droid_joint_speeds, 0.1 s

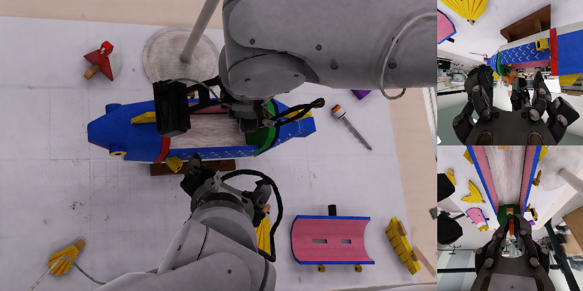R joints 8 -90 -39 -75 -3 -15 65, 389 -44 174, 3 -22 -98, 100 6 2, 9. L joints 77 -67 -26 -113 -101 -37 54, 292 -12 168, 56 -31 -77, 48 88 0, 89. Camera 147 199 852, 26 -28 -92, -8 -96 27

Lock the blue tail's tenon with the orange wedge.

[-0.02, 0.00, -0.01, 0.00, -0.02, 0.02, -0.02, 1.00, 0.00, 0.00, 0.00, 0.00, 0.00, 0.00, 0.00, 0.26]
